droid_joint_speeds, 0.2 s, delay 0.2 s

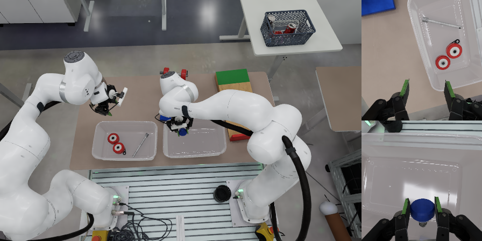R joints 31 11 16 -111 8 96 -140, 293 -34 108, -44 -18 -88, -16 98 -12, 43. L joints -29 -33 13 -134 1 102 96, 369 299 261, -4 -10 -99, -93 35 0, 61. Camera -146 5 1179, 43 -3 -90, -5 -100 1

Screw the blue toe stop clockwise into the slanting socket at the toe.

[-0.18, -0.21, -0.10, -0.01, 0.52, -0.05, 0.11, 0.97, 0.05, 0.10, -0.06, 0.15, -0.28, 0.01, -0.58, 0.29]
